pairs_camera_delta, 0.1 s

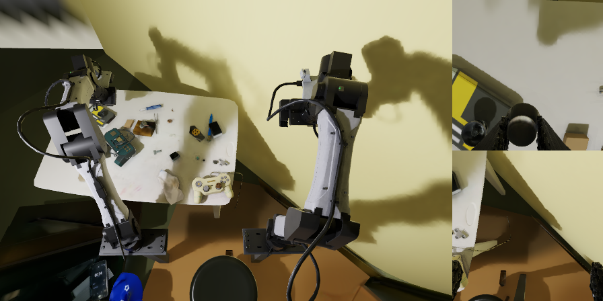R 202 -91 689, -6 3 100, 100 1 6, 94. L -461 -196 982, -8 5 100, 100 2 7, 22. Camera 862, 3 -49 -87

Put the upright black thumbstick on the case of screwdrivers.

R: position x=+0 y=+0 z=+0 | L: position x=-39 y=-5 z=-5 rotation rx=+1.4 ry=+0.0 rz=-2.2 grip=-3
